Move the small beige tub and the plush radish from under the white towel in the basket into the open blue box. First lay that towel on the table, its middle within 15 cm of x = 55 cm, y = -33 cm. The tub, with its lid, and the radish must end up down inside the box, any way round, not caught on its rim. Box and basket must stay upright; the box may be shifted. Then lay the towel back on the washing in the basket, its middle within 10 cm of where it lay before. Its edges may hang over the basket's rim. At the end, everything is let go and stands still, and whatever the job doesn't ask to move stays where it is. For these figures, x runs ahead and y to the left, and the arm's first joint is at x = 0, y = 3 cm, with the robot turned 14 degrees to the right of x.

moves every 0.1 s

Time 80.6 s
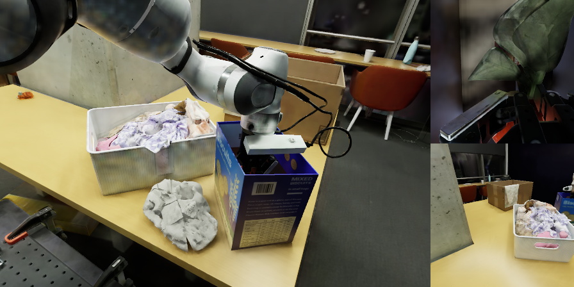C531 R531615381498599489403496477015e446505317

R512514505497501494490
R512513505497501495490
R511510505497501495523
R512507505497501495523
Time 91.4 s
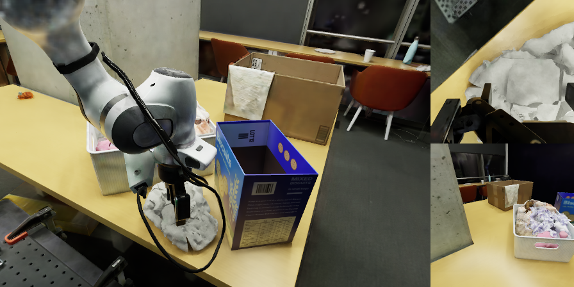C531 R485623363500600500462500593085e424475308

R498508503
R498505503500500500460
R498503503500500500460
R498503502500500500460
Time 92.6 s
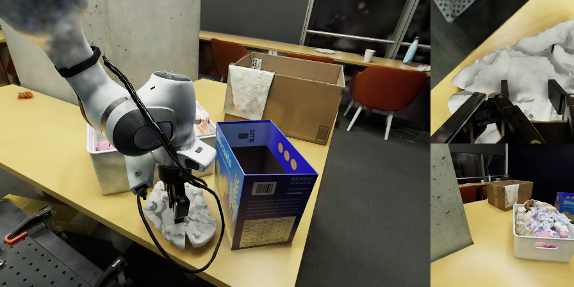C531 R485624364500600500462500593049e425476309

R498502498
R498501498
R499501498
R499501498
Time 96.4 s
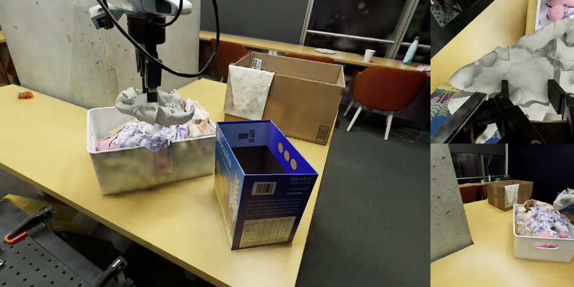C531 R466557391497600501460498592049e402460294

R493484543498501497490
R496484535498501497490
R495485537498501496490
R495485539498501496490
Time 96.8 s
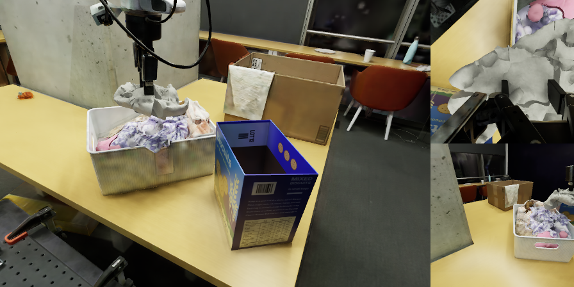C531 R462558403497600501460498591049e405463300

R492485544498501496490
R495485535499501496490
R495492536499501496490
R496498536498501496490
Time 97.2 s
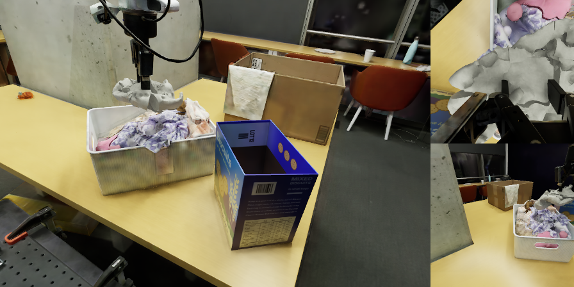C531 R457559413497600501459497591049e407466307

R495502539498501496490
R500513529498501496490
R506523517499501496490
R510516508499501496490
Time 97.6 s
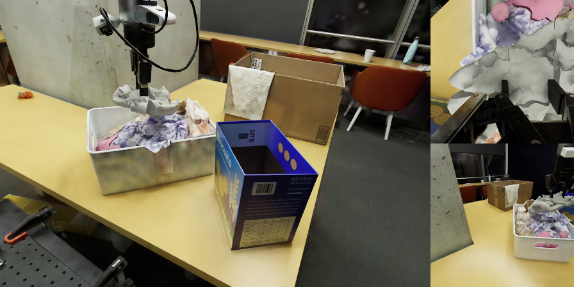C531 R454567420496600499459499591049e410471313

R515515502500501495490
R518514497501501495490
R517507497501501495490
R518508495501501495490
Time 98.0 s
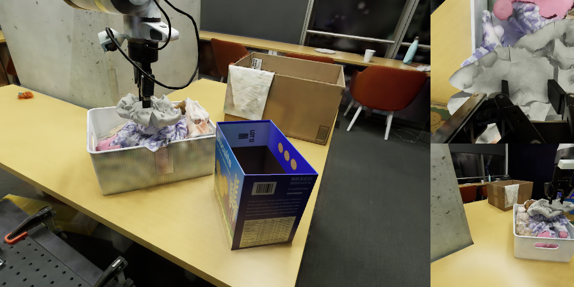C531 R456575419495600498460499592049e411473315

R518507496501501495490
R518507497502500494490
R518504498502500494490
R517502499502499494490
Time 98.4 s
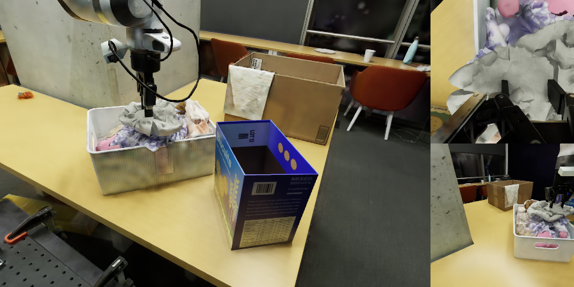C531 R457580417495600499461500592048e412473315

R516499499502499495490
R515497499501499495490
R515496499501499495490
R515496499501498495490
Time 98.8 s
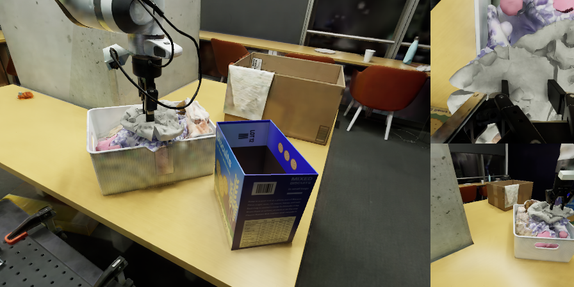C531 R458583416495600499462499592048e413474316

R516497499501498495490
R515496499501498495490
R515494500501498495540
R514492500501498495540
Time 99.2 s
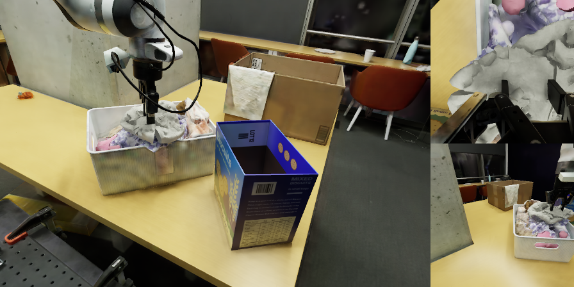C531 R459585416495600499461499592052e413474316

R514491501501499495540
R513491502501498495532
R511490503502498495523
R508490504502498496514
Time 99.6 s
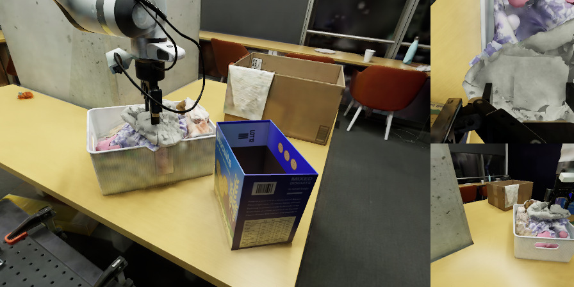C531 R461584416498600499461500592085e413474316

R504491503501499497506
R501492501
R500494500
R499496499
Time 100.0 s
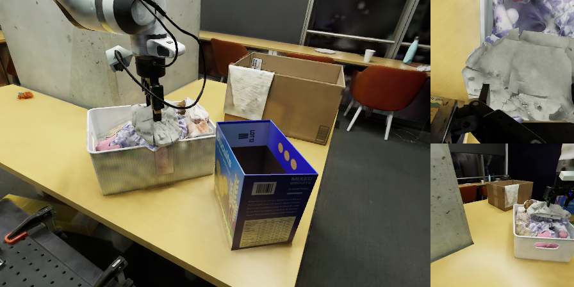C531 R462582417500600500460500592088e413473315

R499499498
R500500498
R500501498
R499501498
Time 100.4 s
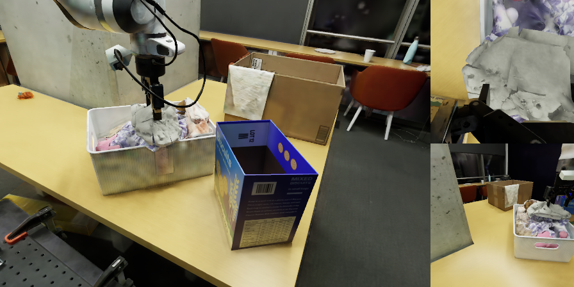C531 R462582417500600500460500592088e412473315

R499501498
R499501498
R499501498
hold
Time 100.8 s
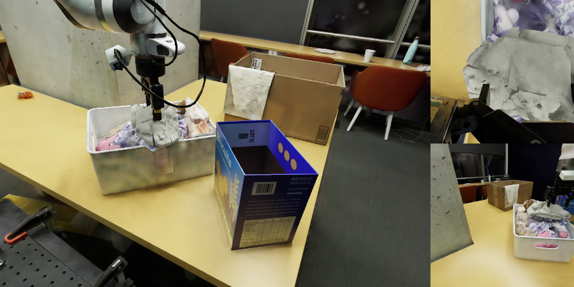C531 R462582416500600500460500592088e412473315

hold
hold
R499487500
R500474500
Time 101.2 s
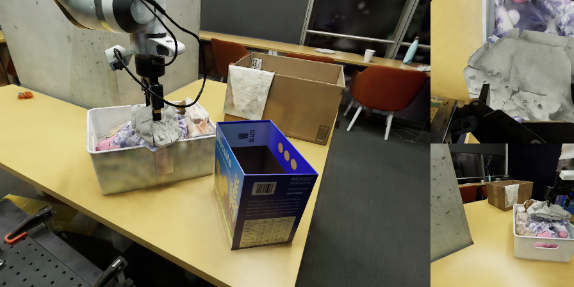C531 R462581416500600499460501592088e412473315

R499454499
R498438497
R495431491
R492430485
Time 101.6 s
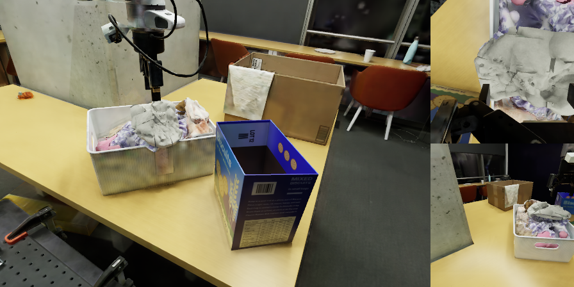C531 R462565414501600499460502592088e409469311

R490440482
R489450481
R491470488
R493487493502499503500
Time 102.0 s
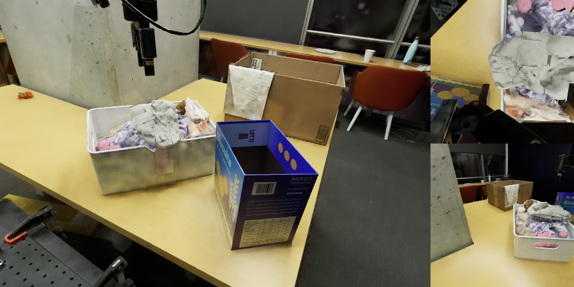C531 R461549409503600499461503592088e405464304

R495499498502499503500
R495504499501499504500
R496504500501499504500
R496503501502499504500
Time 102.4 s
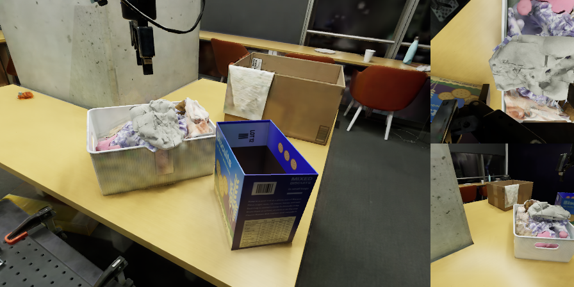C531 R460549409502600499461502592088e405464304

R498502501502499503500
hold
hold
hold
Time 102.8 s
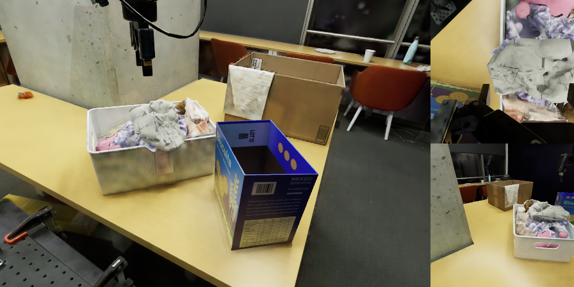C531 R460550409499600499460500592088e405464303

hold
hold
hold
hold
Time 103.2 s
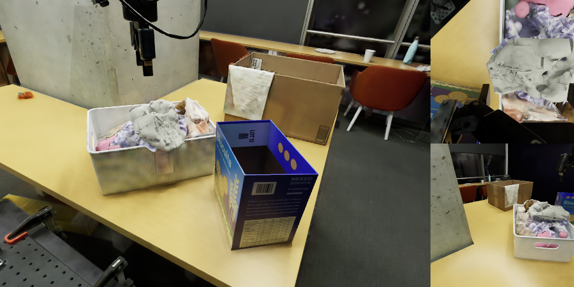C531 R460550409500600500460500592088e405464303

hold
hold
hold
hold
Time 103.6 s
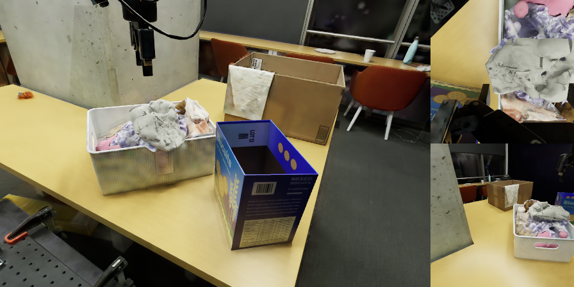C531 R460550409500600500460500592088e405464303

hold
hold
hold
hold
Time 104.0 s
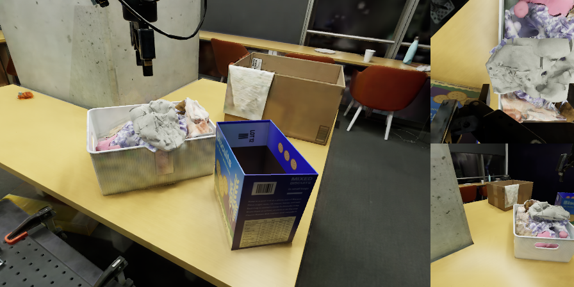C531 R460550409500600500460500592088e405464303

hold
hold
hold
hold
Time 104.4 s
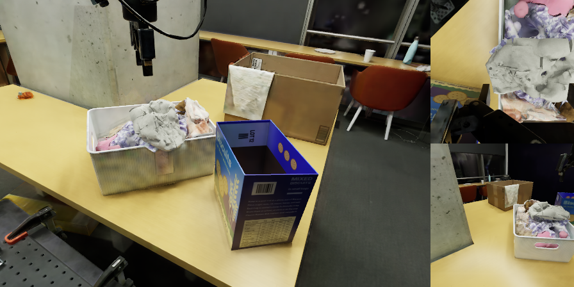C531 R460550409500600500460500592088e405464303

done
